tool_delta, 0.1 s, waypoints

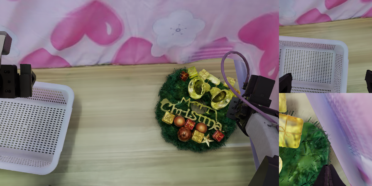R 342 773 237, 32 89 32, 90 -18 -39, 0. L -293 515 237, 1 87 49, 100 0 -2, 90. Camera 839, 0 93 36, 100 0 0

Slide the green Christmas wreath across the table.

R497500535502505498500
